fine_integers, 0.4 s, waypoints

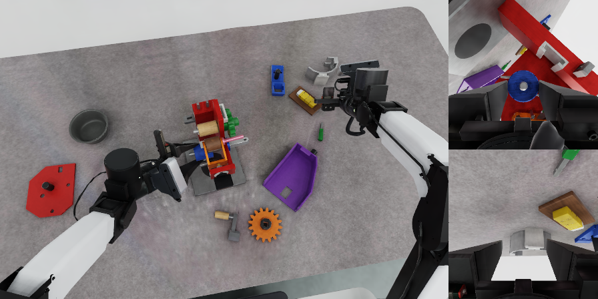R 555 -381 63, 68 -11 -72, 15 99 -1, 55. L 423 24 119, 45 -83 -34, 69 7 72, 38. Camera 162 1 748, 38 -6 -92, -16 -99 0
55527,-38060,6266,1761,23760,-838,5477,42316,2396,11889,15910,10780,-1315,3769

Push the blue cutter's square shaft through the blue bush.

55521,-38066,6316,1625,23814,-792,5574,42543,1967,11829,15872,10738,-1325,0
